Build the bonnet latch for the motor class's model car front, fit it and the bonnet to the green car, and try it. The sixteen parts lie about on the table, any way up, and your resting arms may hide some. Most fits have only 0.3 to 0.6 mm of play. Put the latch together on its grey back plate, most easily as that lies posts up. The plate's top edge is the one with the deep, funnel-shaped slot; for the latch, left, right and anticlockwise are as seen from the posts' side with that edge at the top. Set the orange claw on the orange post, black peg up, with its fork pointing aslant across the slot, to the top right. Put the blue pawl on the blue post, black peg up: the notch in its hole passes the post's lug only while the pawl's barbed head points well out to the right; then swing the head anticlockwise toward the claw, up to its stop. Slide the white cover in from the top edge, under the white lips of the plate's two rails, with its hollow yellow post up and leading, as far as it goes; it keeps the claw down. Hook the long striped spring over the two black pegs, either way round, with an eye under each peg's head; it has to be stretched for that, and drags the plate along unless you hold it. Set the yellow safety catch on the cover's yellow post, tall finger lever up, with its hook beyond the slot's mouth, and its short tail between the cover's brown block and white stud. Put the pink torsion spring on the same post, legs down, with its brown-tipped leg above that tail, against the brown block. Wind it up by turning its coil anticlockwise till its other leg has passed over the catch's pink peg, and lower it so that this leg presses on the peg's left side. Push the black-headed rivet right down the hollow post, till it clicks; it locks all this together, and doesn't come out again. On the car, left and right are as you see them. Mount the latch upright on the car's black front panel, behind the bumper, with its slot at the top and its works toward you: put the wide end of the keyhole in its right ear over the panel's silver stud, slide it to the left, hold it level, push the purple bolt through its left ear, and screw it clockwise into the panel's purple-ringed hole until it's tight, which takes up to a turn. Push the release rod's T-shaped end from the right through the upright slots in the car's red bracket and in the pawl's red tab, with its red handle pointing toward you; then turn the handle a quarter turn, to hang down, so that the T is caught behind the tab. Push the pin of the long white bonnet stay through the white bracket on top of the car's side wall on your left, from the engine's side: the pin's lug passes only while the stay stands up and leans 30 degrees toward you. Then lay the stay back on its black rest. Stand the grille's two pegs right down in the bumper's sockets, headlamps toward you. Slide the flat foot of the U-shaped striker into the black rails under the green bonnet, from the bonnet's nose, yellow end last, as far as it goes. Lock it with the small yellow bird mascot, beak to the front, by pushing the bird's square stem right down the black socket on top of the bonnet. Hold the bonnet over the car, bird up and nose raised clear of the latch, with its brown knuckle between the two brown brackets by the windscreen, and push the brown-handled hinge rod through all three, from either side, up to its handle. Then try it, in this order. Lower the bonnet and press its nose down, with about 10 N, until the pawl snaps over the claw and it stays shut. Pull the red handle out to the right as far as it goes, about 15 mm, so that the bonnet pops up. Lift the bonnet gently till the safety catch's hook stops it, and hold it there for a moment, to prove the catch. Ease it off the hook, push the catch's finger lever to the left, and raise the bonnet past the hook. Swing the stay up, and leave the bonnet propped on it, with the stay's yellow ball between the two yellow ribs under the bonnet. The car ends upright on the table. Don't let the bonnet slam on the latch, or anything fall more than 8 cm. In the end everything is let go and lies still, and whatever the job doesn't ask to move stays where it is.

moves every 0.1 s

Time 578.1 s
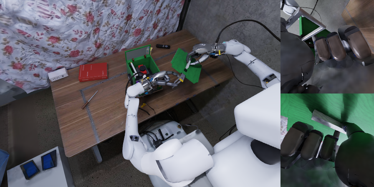C559 R577668406446581476578537449010e679652350 L554675374589512455541523588063e491680277

hold
hold
L502501504
L505502508
L506502510
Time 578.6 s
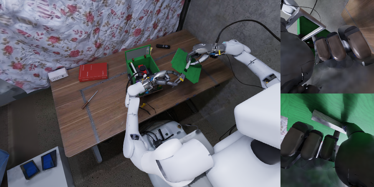C559 R577668406446581476578537449010e679652350 L555676376589512455541523588063e492680279

L506502510
L505502510
L504502508
L504502507
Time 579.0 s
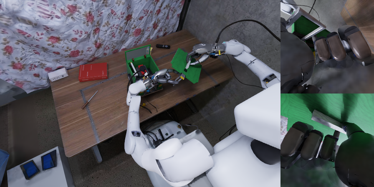C559 R577668406446581476578537449010e679652350 L557677380589512455541523588063e493680283

L504501507
L504501507
L504501506
L503501504
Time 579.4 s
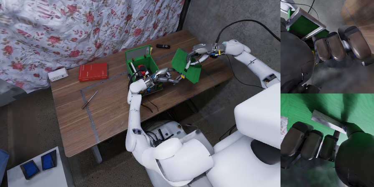C559 R577668406446581476578537449010e679652350 L558678382589512455541523588063e494679286

L501501502
hold
hold
hold
L502500503
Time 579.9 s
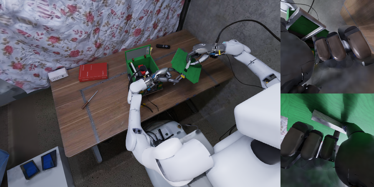C559 R577668406446581476578537449010e679652350 L559678383589512455541523588063e495679286

L504501506
L505502508500499499490
L505503508
L504503508
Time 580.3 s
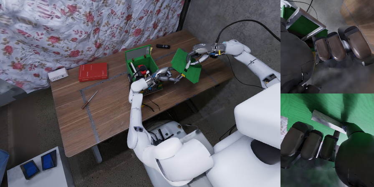C559 R577668406446581476578537449010e679652350 L560679386589511456541523588063e496679289

L504502507
L503501505
L503501505
L503502506
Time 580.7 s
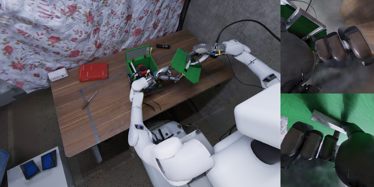C559 R577668406446581476578537449010e679652350 L561679388589511456541523588063e497678291

L503502506
L502501503
hold
hold
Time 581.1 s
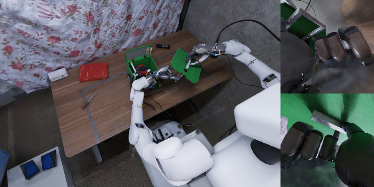C559 R577668406446581476578537449010e679652350 L562679389589511456541523588063e498677293

hold
L501501502
L502501504
L502501505
L502501504
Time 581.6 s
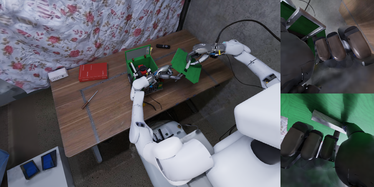C559 R577668406446581476578537449010e679652350 L562680391589511456541523588063e499677294

L502501504
L503502505
L502501504
L502501502
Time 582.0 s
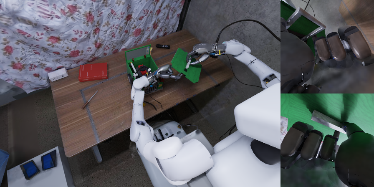C559 R577668406446581476577537448010e679652350 L563680392589511456541523588063e500676296

R500500498
R500500498
R499500498
R499500498
R499500498
R499500497
R499500497
R499500497
R499500497
R499500497
R499500497
R499500497 L501500501501500500490
R499500497 L501501501
R499499497 L502501503
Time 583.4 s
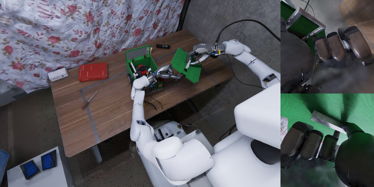C559 R577668406446581477577537448009e679652350 L563680392589512456541522589063e500676297

R499499497 L502501504
R499499497 L503501505
R499499496 L503502505
R498499495 L503501504
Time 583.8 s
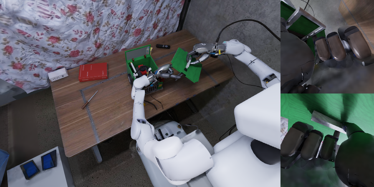C559 R577668407446581477577536447009e679652350 L563681393589512456541521589063e501675298

R497499494 L502501503
R497498493 L502500503
R497498493 L502500502
R497498493 L502500502
R497498493 L502500502
R497498493 L502500502
R497498493 L502500502
R497498493 L502501502
R497498493 L502500502
R497498493 L502500502
R497498493 L501500502
R497498493 L501500502
R497498493500498501519 L502500502
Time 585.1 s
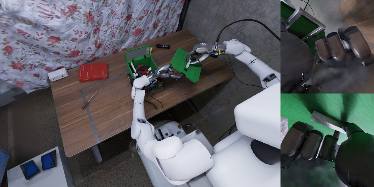C559 R577668408446581477577536447010e679652350 L564681393589512456541521589063e501675299

R497498493500498501519 L502500502
R497499493500498501513 L501500502
R500503498 L499497500
R501503499 L498497501
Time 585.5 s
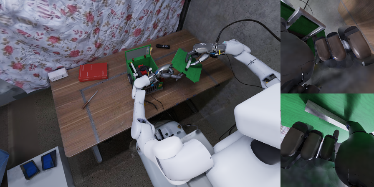C559 R576667406445580476577537449024e679652350 L565682394589512456541523588063e501675299

R501503499 L498497501
R501503499 L498497500
R506496502 L499496500
R511489504 L499496500
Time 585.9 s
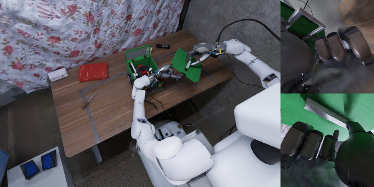C559 R577666406445580476577538449024e679652350 L564682394589512456541523588063e501675299

R514486506 L498496500
R514486506 L498496500
R509494503 L498497500
R504502501 L498497500
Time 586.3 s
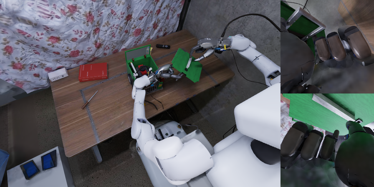C559 R581659408445580476577538448024e681647351 L565682394589512456541523588063e501675299

R502505499 L498497500
R501504500 L498497500
R501504500 L498498500
R501504500 L498498501
R502504500 L498498500
R502504500 L499497500
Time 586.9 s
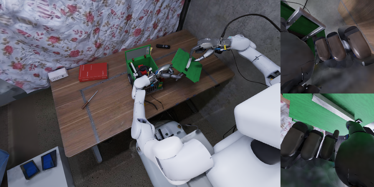C559 R581659408445580476577538448024e681647351 L565682394589512456541523588063e501675299

R501504500 L499497500
R501504500 L498498501
R501504500 L498498501
R501503500 L498499500
R501503500 L499498500
R501503500 L499498500
R501503500 L499498500
R501502500 L498499500
R501502499 L498499500
R501502499 L498499501
R501502500 L498499501
R500502500 L498499500
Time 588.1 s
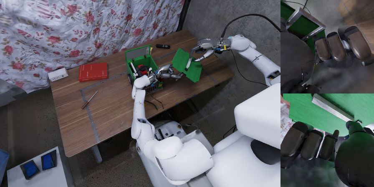C559 R581660408445580476577537448024e681647351 L564681394589512456541523588063e501675298

R500502500 L499498500
R501502500 L499498500
R501502500 L498499500
R501502500 L498499500
R501502500 L485492502505495502490
R501502500 L472485503509489503490
L475488502507491502490
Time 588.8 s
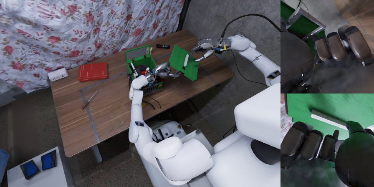C559 R582660408445580476577537448024e681647351 L559678395592517465533517593063e497676294

L476489500507492502490
L471486501509489503490
Re498507498 L475487501507491502490
Re498508498 L476488500507491503490
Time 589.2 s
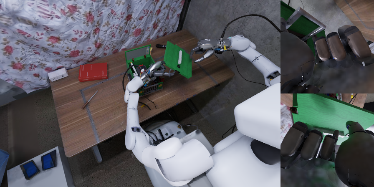C559 R582661408446581476578536449024e681648351 L550674395595523478520508598063e494678287

R499498500 L471486501509488504490
R499497500 L475488501507491502490
L476488500507491502490
L471486501509489503490
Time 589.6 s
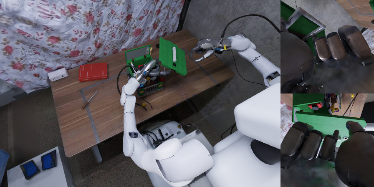C559 R582660408446581476578537449024e680649351 L542670396596527492508500600063e491679281

L475487501507491503490
R487508495500503497500 L476487501507491503490
R475515490500506494500 L471485501509489503490
R481511488500503496500 L475488501507491502490
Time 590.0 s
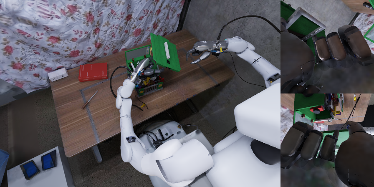C559 R576664406449583479577533445024e682650348 L530664397594531511492488599063e489680275

R483512487500503497500 L480490500505492502490
R479519488501505495500 L479489500506492503490
R475522482500504495500 L474487501507490503490
R484512487500502497500 L483491500505494502490
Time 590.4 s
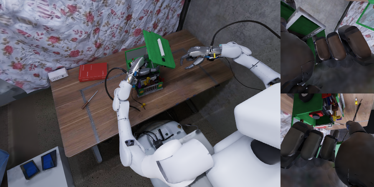C559 R568671402454587482575528441024e683652344 L522660398591533524482480596063e489680272

R484513488500503497500 L484492499505494501490
R479519488500505495500 L479490501506492502490
R475522482500504495500 L474487501507491503490
R484513486500502497500 L484490500505494502490
